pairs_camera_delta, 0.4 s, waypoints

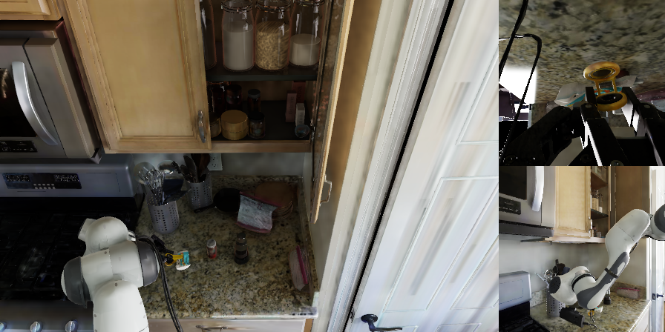R -310 353 1459, 79 40 46, -9 -66 74, 31. Camera 1290, 0 -77 -64

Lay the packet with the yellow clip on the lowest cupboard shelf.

position x=+132 y=-99 z=-74 rotation rx=-1.3 ry=-15.3 rz=-13.4 grip=-31
